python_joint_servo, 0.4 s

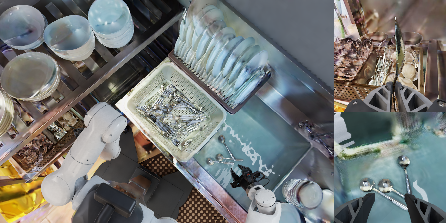R joints 4 7 -29 -90 46 7 49, 352 -427 182, 38 45 -81, 77 -64 0, 41. L joints -29 -101 86 -138 61 -55 -23, 157 389 228, -1 89 -46, 99 -5 -11, 2. Camera 233 -88 1367, 19 9 -98, 45 -89 0
right.servo_j([0.075, 0.121, -0.502, -1.569, 0.802, 0.129, 0.852])
right.gripper.move(0.041)
left.servo_j([-0.510, -1.767, 1.509, -2.405, 1.066, -0.962, -0.402])
left.gripper.move(0.002)

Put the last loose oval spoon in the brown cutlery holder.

right.gripper.move(0.040)
left.servo_j([-0.099, -1.994, 1.783, -2.441, 0.581, -0.662, -0.822])
left.gripper.move(0.000)
